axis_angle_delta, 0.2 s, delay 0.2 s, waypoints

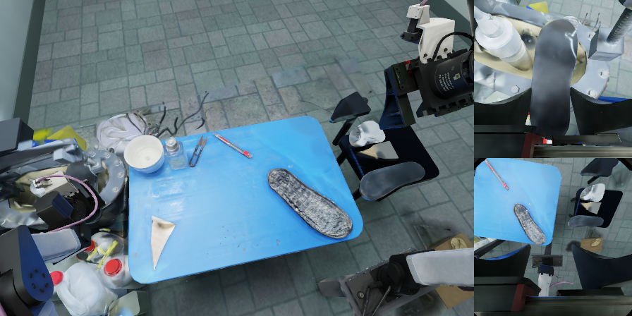R 277 -358 478, 46 2 -89, -2 -100 -3, 87. L 537 418 88, 85 15 -51, 18 -98 1, 76. Camera 115 47 860, 44 -17 -88, -36 -93 0

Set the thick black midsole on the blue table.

right position: 0.0 0.0 0.0
left position: -3.1 -0.7 3.8; rotation: 0.35 -0.90 -0.25 0.6; gripper: 3.7
